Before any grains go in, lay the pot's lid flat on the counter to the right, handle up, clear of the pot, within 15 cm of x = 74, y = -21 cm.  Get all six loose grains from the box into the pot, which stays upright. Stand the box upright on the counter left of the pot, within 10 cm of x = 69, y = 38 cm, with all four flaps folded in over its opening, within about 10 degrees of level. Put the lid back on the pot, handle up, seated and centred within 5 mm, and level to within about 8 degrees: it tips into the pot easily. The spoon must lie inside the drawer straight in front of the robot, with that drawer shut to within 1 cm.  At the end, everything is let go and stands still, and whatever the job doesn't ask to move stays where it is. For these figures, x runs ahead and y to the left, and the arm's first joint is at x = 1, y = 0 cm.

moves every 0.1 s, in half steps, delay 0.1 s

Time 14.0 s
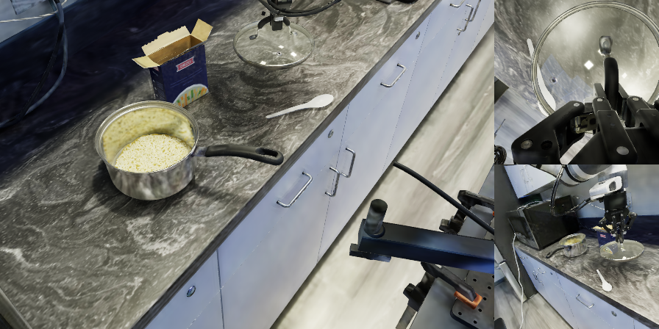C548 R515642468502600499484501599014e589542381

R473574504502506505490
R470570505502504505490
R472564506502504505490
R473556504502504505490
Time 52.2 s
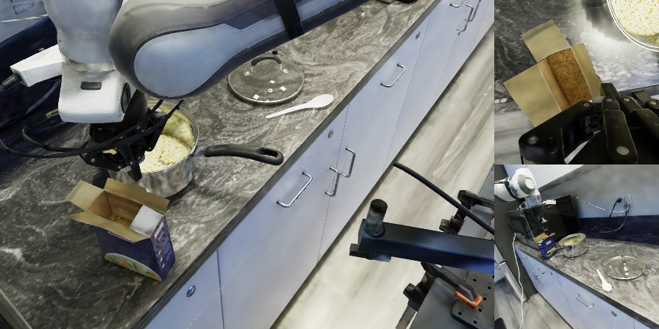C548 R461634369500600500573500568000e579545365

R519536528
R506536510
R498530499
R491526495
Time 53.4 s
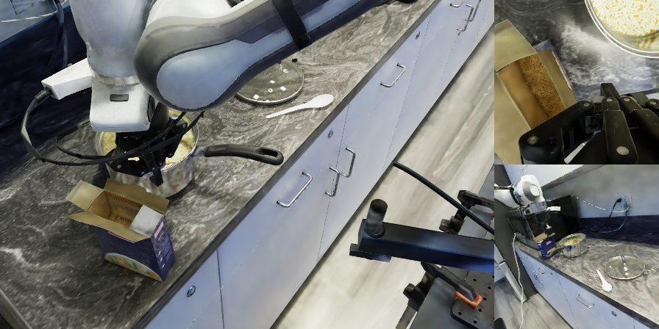C548 R465643371502600499572499569000e580545367

R480508503
R480508503
R483508502
R485506503
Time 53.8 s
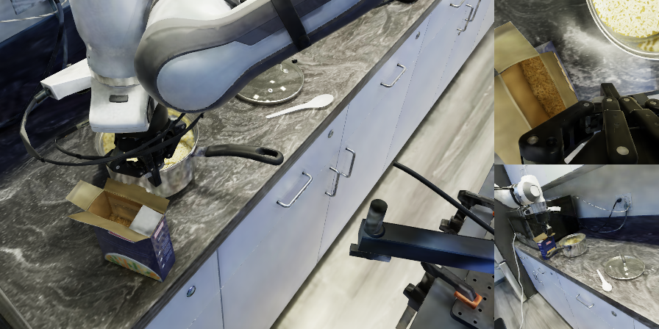C548 R464644371501600499572500569000e579545367

R489504503
R490500502
R492498502
R495496502
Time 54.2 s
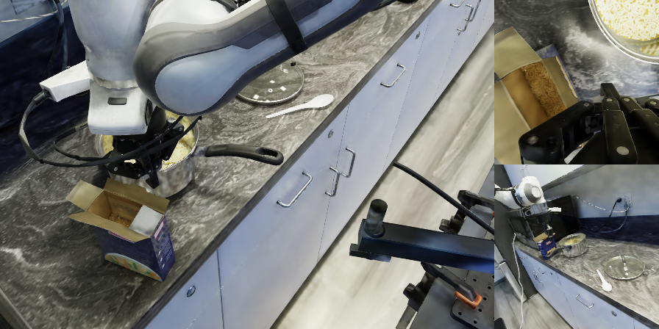C548 R463645371500600499572500569000e579546368

hold
hold
hold
R504500500
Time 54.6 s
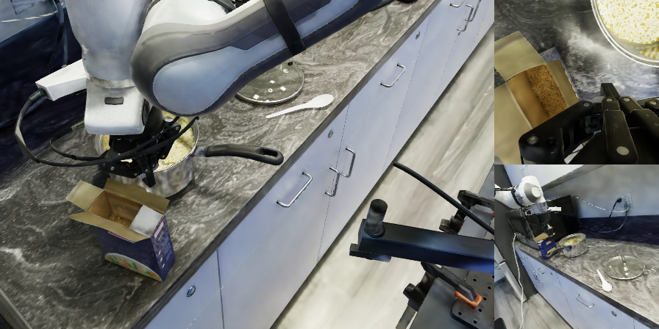C548 R462644371500600500572500569000e578546367

R504500500
R504500500
R504500500
hold
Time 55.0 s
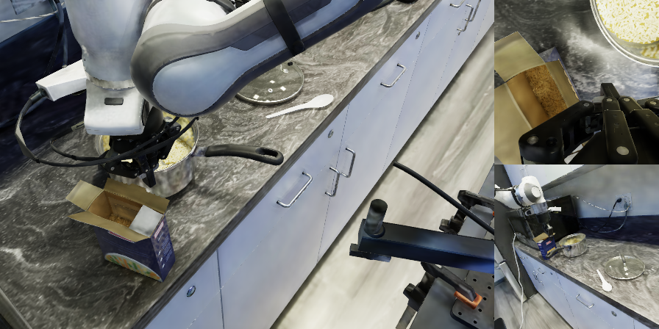C548 R463644371500600500573500569000e578546367

hold
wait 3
R495490488
R492482477
R486476467
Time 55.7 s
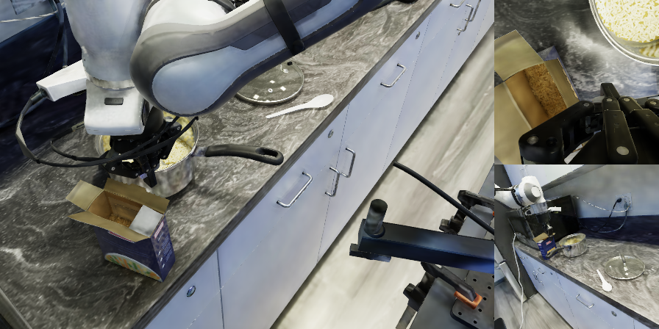C548 R463644371501600500573500569000e578546367

R484472462
R488480471
R491490484
R491498484
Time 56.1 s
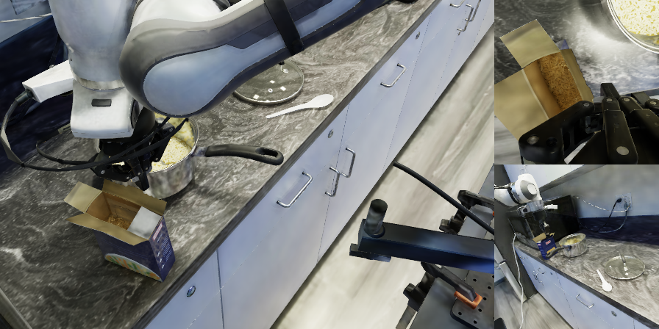C548 R461640366501600500573499569000e578546365

R487502477
R483504468
R481504463
R480504460
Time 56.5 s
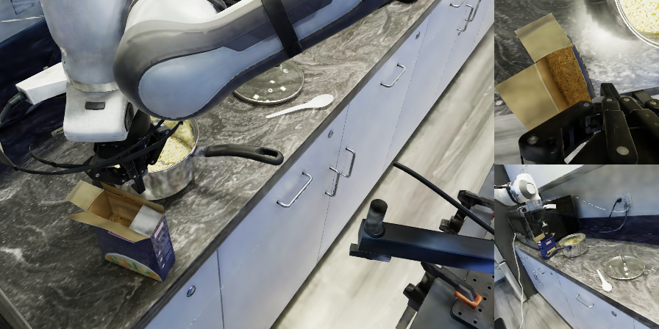C548 R460640363501600500573499569000e577547364

R480504465
R485502474
R488508484
R493514492
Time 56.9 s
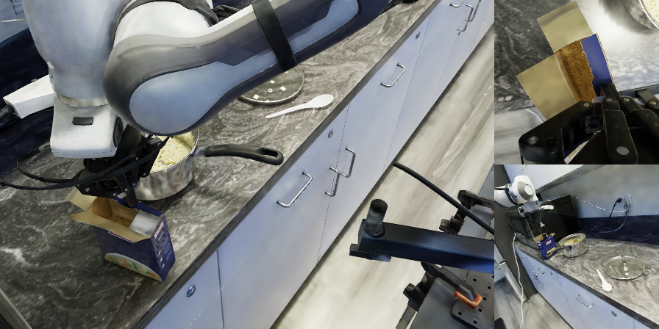C548 R458640359501600500573499569000e575548363

R495518497
R495522497
R495522497
R492518498
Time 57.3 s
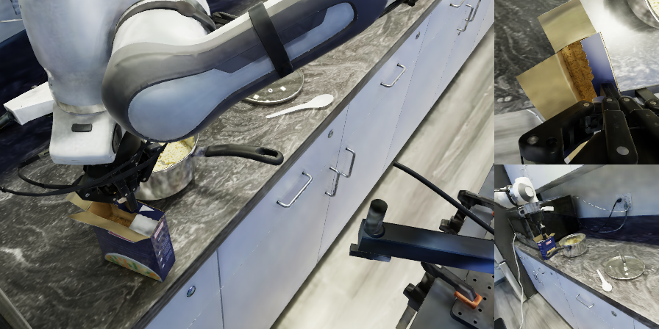C548 R458642359502600500573498569000e574549363

R492514498
R492514498
R492514498
R492514498
R492514498
R492514498
R492514498
R492514498
R486486509484502509500
R480458521469506515500
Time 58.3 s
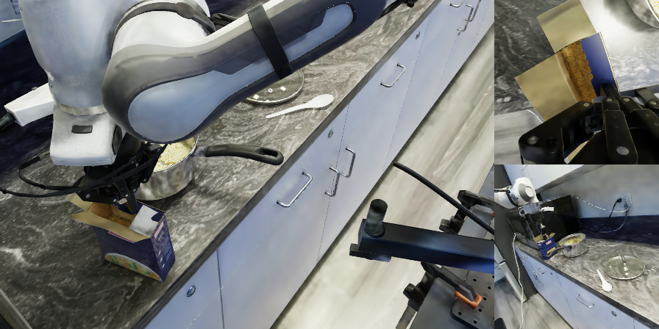C548 R458642359501600500573499569000e575549364

R470456536456510519500
R465458549448510520500
R459468555446508521500
R452478552443508522500
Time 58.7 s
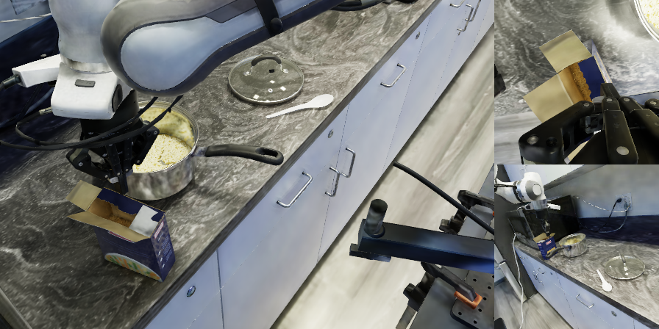C548 R453638366493598481577518561000e576551371

R446486546442508524500
R441490543444508524500
R447514526452506522500
R453538511463504519500
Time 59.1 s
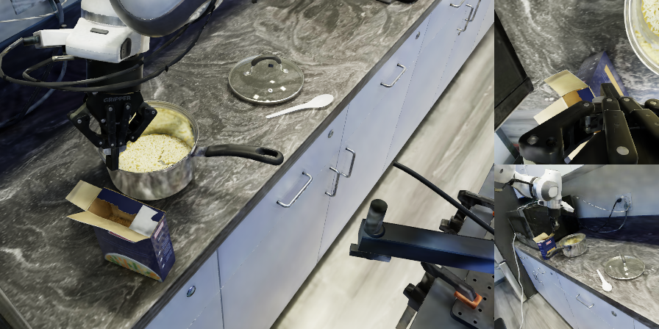C548 R448639375483589458578538550000e575556380

R461560488472500514500
R466572470480500512500
R473546470485498510500
R468518454490498510500e490528510
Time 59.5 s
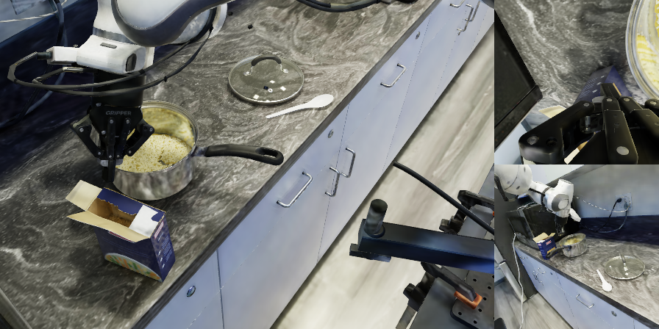C548 R445651374480584450577545545000e572564385

R462490439493498510500e489520499
R467476451495498509500
R478476470497500505500
R486456488
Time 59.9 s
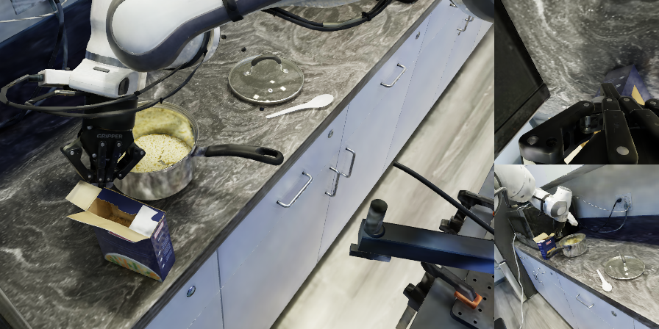C548 R441652367479582447576548544000e570567385

R491434495
R498424490506500501500
R512420486513496498500
R530434478527492492500
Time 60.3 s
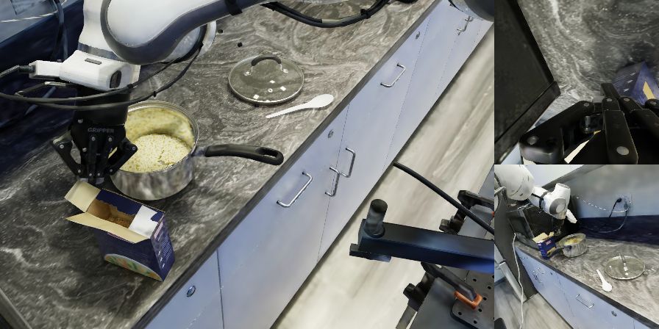C548 R439646366477583449575549544000e570566383

R543450471537490486500
R550468470545490483500
R558482472549490481500
R557498483545490483500
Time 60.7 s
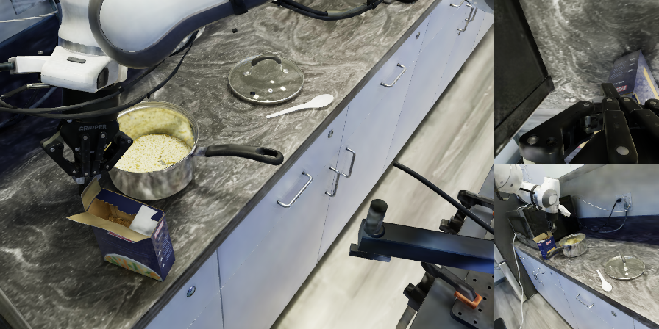C548 R442642361484592463575535556000e570561378

R557508492541492483500
R554518501535492485500
R555530502534494484500
R553528503524496485500
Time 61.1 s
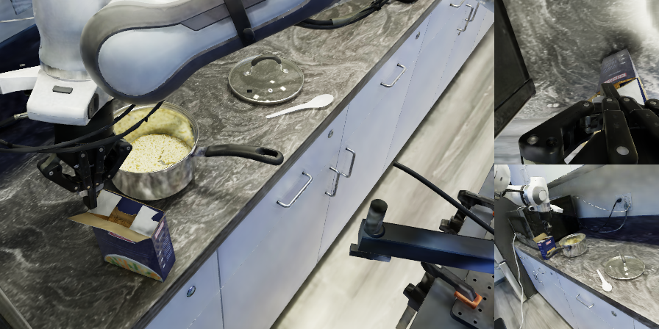C548 R443642359488597480574522564000e570558371

R553528503515496485500
R560490502519496481500
R568450500526494477500
R560434473527494478500
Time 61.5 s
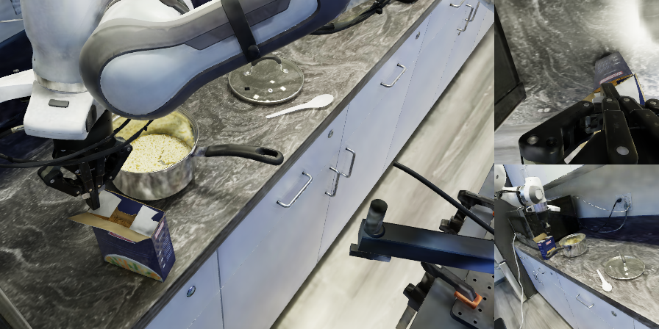C548 R447642359494599489574512567000e570556367

R536418445525494484500
R514430423516496491500
R499450413511498497500
R493472424505500498500
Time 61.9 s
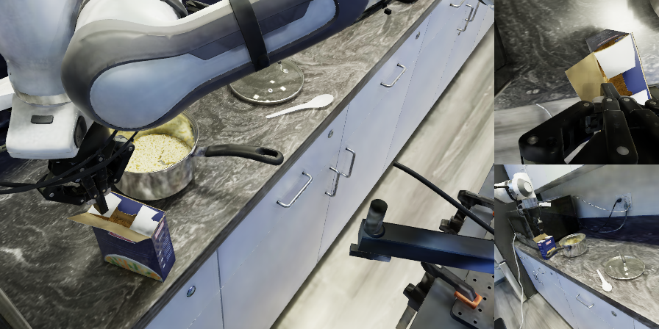C548 R450633348500600498572501569000e569555361

R491502441
R490526456
R492552477
R493566492
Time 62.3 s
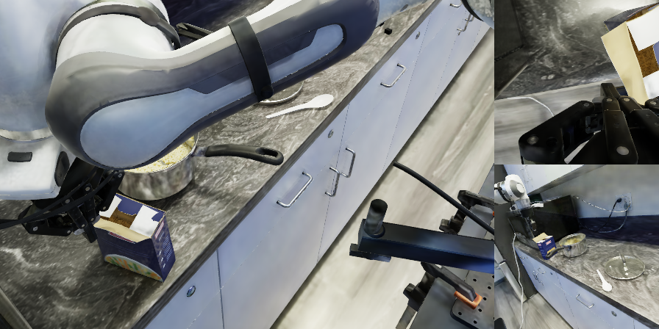C548 R450636339501600500572500569000e567557356

R493548501
R494526503
R504492522
R515466540
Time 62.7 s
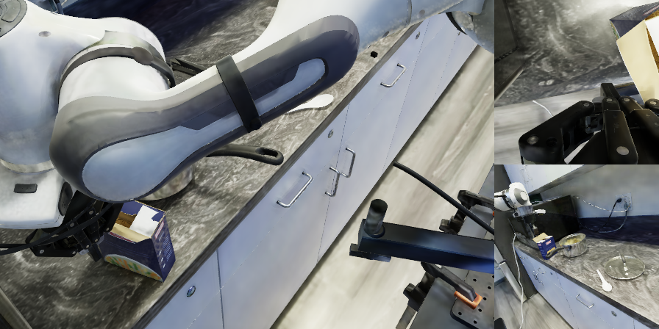C548 R449643339502600499573499569000e566560357

R528462562
R536464576
R541472563
R544482553
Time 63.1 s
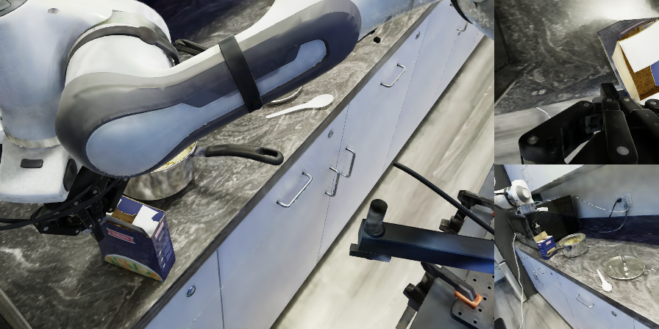C548 R450641349501600500574499567000e567558359

R543490539
R542492532497494501500
R540492528497494501500
R536490522497494501500
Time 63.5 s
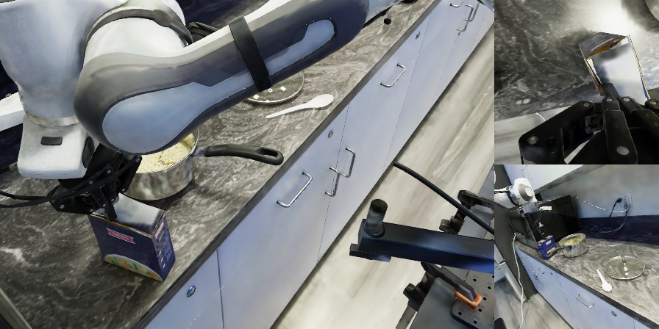C548 R452641355501600501574498567000e570555362

R533492515497496501500
R529496509495496502500
R527500505495496502500
R527506505496494500500
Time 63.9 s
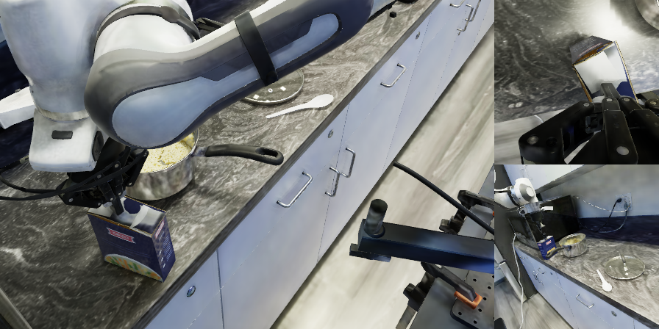C548 R453642357501600502574498567000e571553363

R527512505496494500500
R526512502496496500500
R526512502496496500500
R526512502496496500500
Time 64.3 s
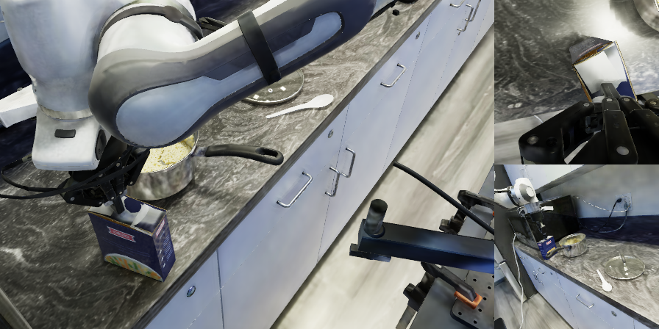C548 R454642357500600502574499568000e572553363

R526512502496496500500
R526512502495496497500
R526512502495496497500
R526512502495496497500
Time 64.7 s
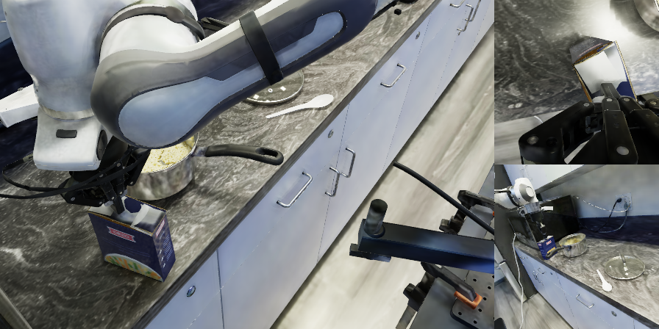C548 R454642357500600502574499568000e572552363

R526512502495496497500
R530466512495496497500
R534420518495496497500
R545412540495514497514
R552414555494530499505
R559440568494542499508
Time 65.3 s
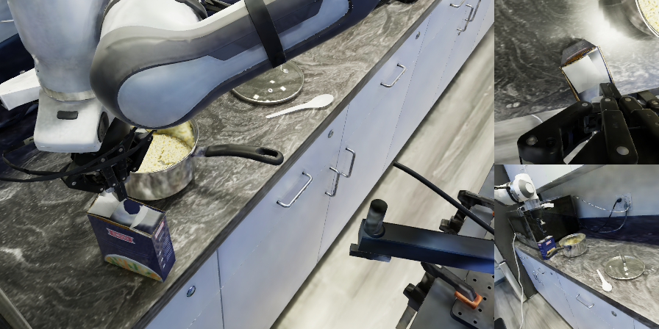C548 R455634362500600501577499564011e574550365

R568468577496548498500
R564488559496540495500
R566496558496540498505
R566496560496544500505
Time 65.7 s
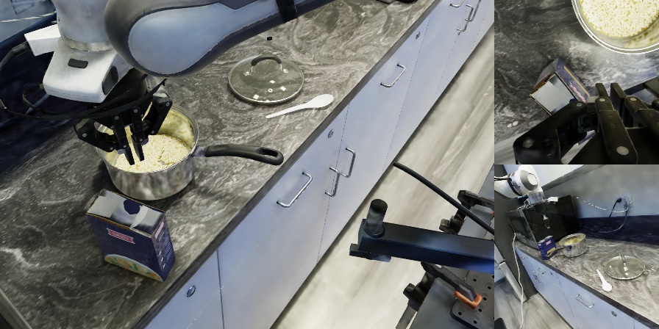C548 R461632374501600501589498546012e579546367

R557492546497536501500
R559490554496538503506
R561490560496542503506
R554488547496536503500
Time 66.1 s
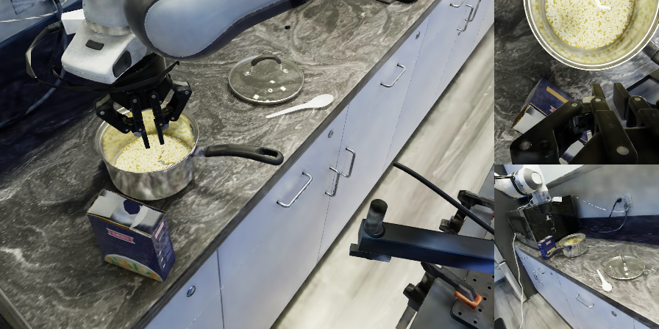C548 R466633384502600501596498528022e582543369

R557490555496540503505
R558490561495544504505
R552490548495536504500
R555490554495540504505
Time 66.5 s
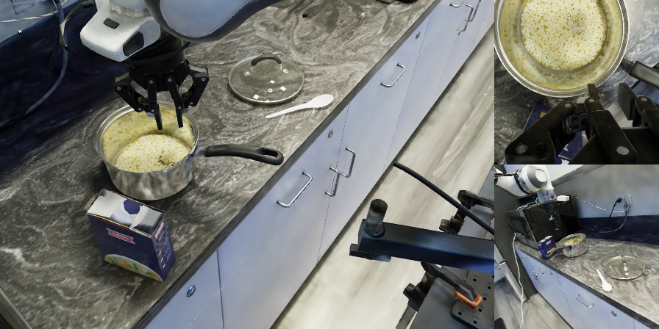C548 R471633394502600501600498508027e585541371

R558490558495544504505
R551490545495536504500
R554492552497540505506
R556492557497544505506
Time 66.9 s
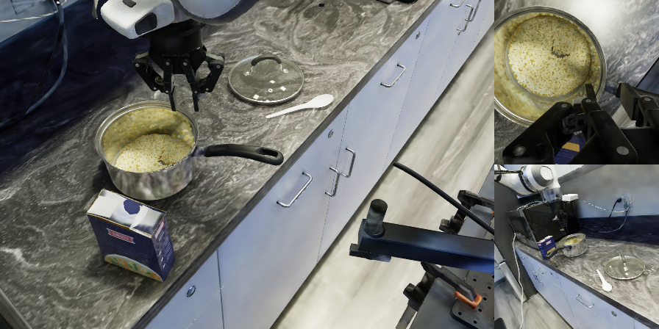C548 R476634404502600501599498489034e588540372

R549492544497536505500
R552492551495540504505
R554492556495544504505
R547492543495536504500
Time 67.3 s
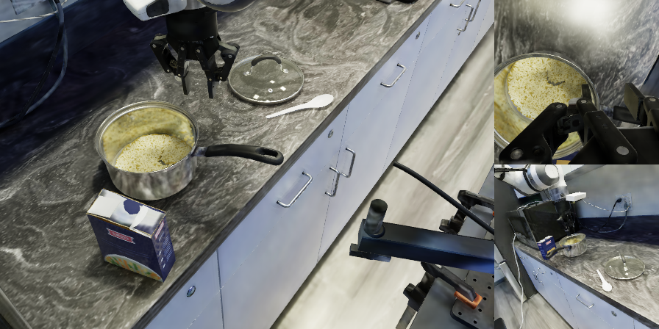C548 R481635414503600501595498470043e590539374

R548492550497538505505
R550494554497542505505
R545492542497536505500
R549494549497540505500
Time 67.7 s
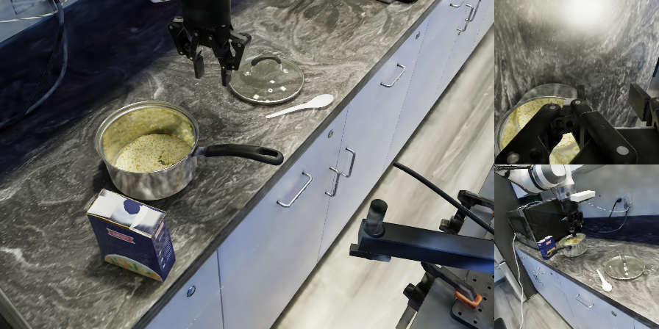C548 R487636424503600501588498452048e591538376

R550494556497544505500
R544494544497538505500
R546496550496540507500
R548498555496544507500
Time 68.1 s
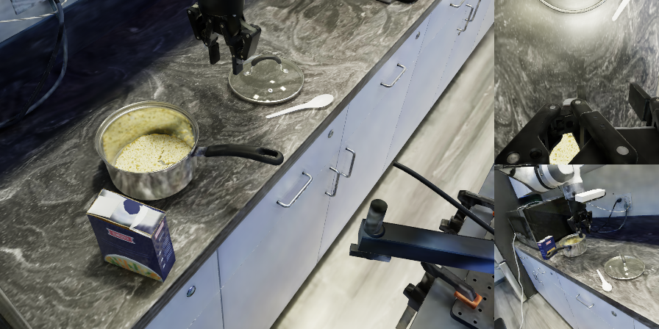C548 R492637434503600502577499436048e592538378

R542498545494536506500
R543500550494540506500
R542502557497544505500
R535502546497538505500
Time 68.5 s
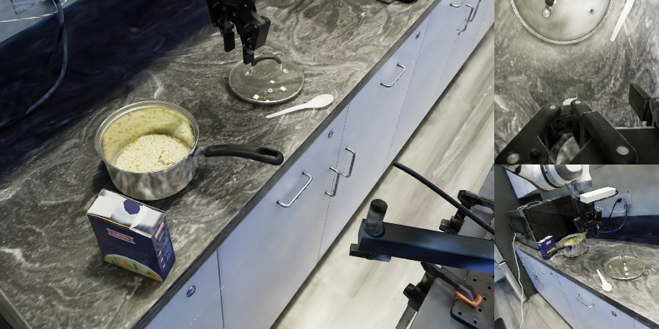C548 R498637443503600501563499422048e593539380

R535506553497540505500
R534508559496542507500
R527508551496536507500
R528508558496538507500
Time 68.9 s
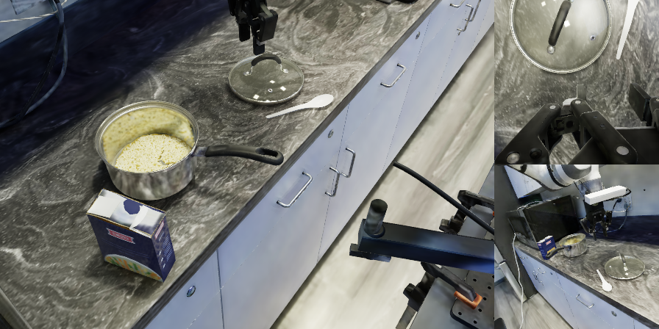C548 R504639452503600501547499412048e594539382

R524506556496538507500
R520504556496538507500
R511500540496526507500
R507500533497522505500
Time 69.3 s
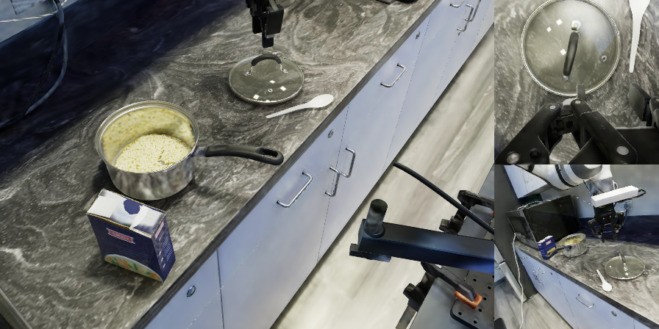C548 R509640461503600501531500405048e594540385

R505498530497520505500
R504498527497520505500
R505498525496518507500
R507498522496516507500
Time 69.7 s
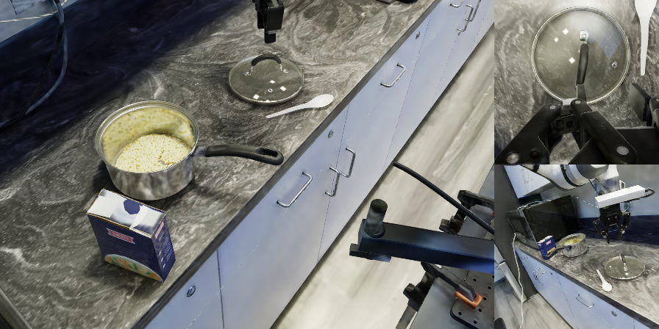C548 R510641465503600501523500403048e594542386

R506498519496516507500
R504496518497514505500
R503496520497514505500
R500496516497512505500
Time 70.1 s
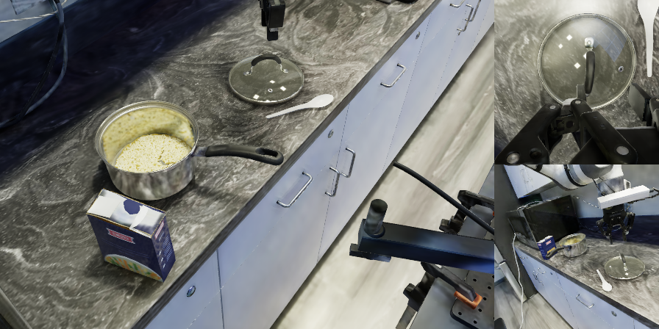C548 R511642467503600501517501401048e594542387

R501496512494508506500
R499494506494506506500
R498494504494504506500
R497492501495504504500
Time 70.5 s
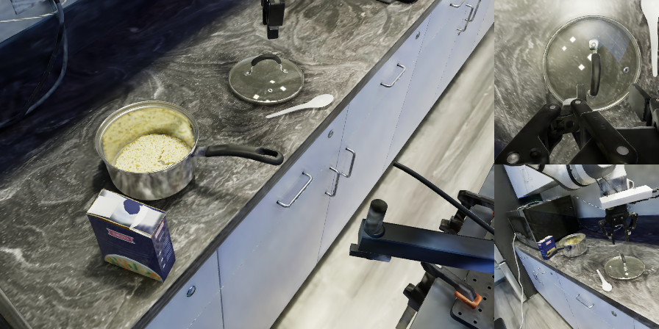C548 R512642469503600501514501401048e594543388

R496492498495502504500
R499494497
R501496498
R504498497
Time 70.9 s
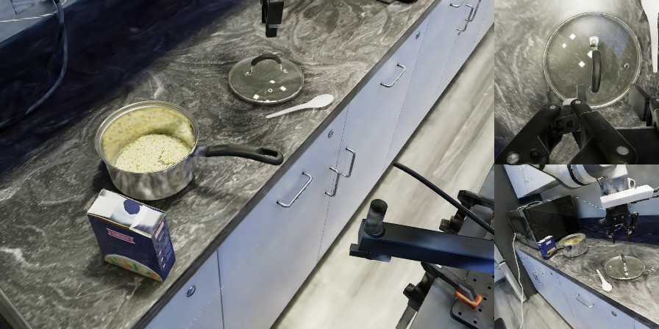C548 R511641469501600500513500401048e594543388

R504498497
R502498496
R500498496
hold
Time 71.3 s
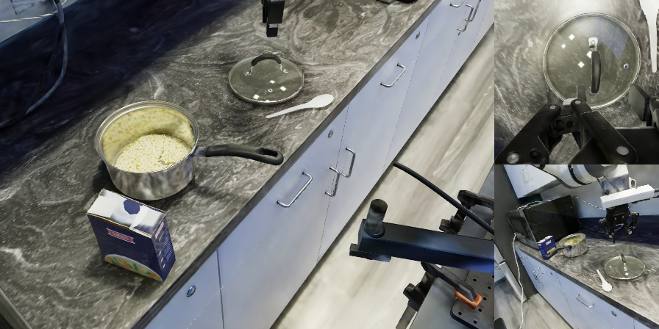C548 R511641469501600499513499401048e594543388

hold
R498528499
R496558498
R496572500
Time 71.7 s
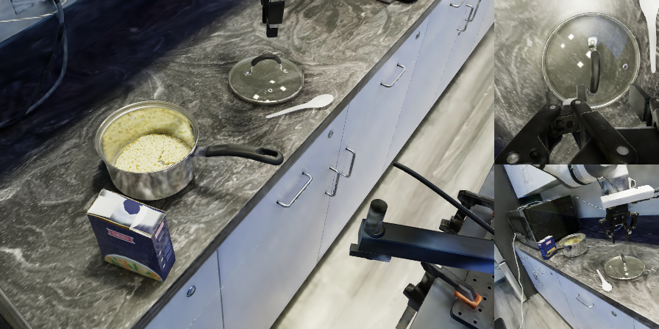C548 R511643469501600498514498401048e593544389

R494592503
R493602505
R494584503
R495568504504502505500
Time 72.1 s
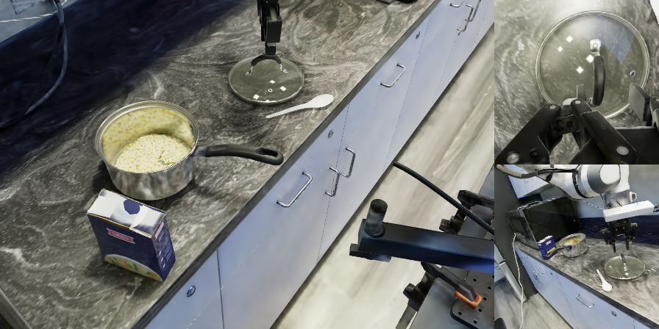C548 R511655469502600498514497401048e591547391

R496552503504502505500
R497532501504502505500
R500518500
R500510500503502504460
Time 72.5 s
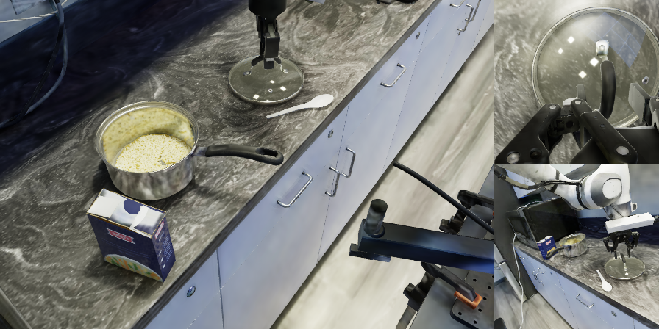C548 R511661469502600498513498401048e589550392

R500506500503502504460
R500506500503502504460
R500506500503500504464
R501504498503500504474
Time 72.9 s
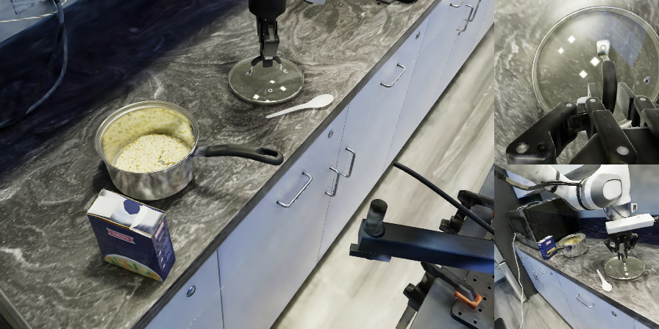C548 R510662469501600498513498401016e589550393

R501502498502500501484
R504502497502500501485
R504502497502500501485
R504502497502500501485
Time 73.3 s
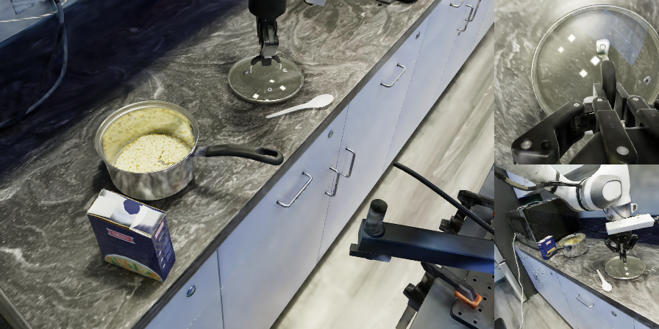C548 R510662469500600499513499401015e589550392

R504502497
R505502496
R505502496
R505502496
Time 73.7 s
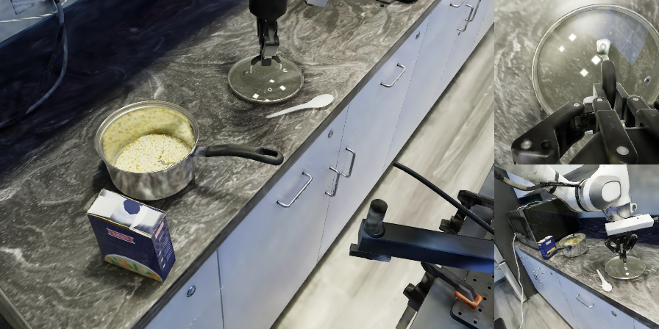C548 R510662469499600500513500401015e589549392

R504472497
R504442497
R503412499
R503384499
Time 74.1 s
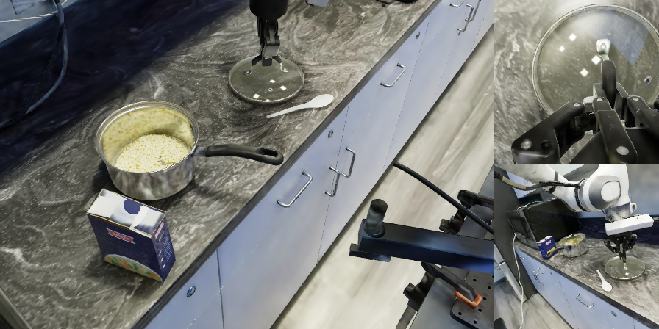C548 R510660469499600500513500401015e590548391

R500396500
R499418502
R498448504
R497468505
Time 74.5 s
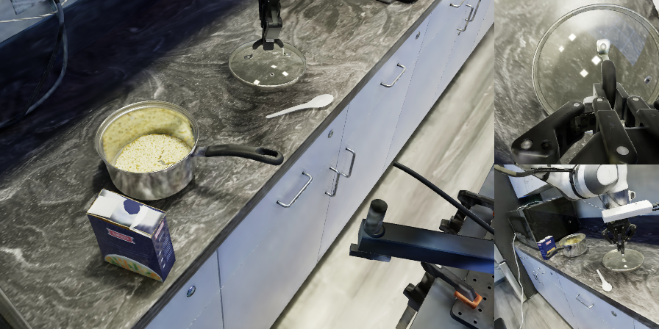C548 R511650468499600500513500401015e593544389

R497478505
R497478505
R496478507
R495480509
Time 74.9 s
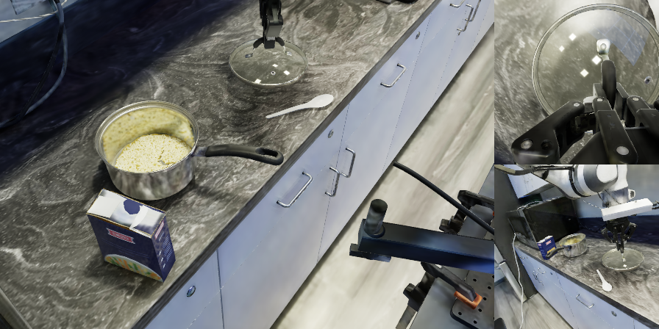C548 R511649468499600499513499401015e593544389

R496486507
R499494506
R500500504
R501504503
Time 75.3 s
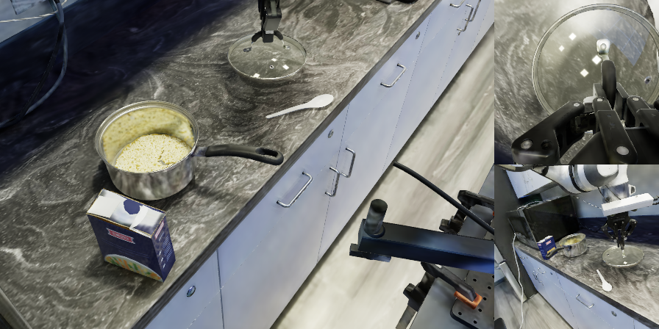C548 R510646469500600499514499401015e593544389

R502506501
R499506502
R500506500
R499506502
hold
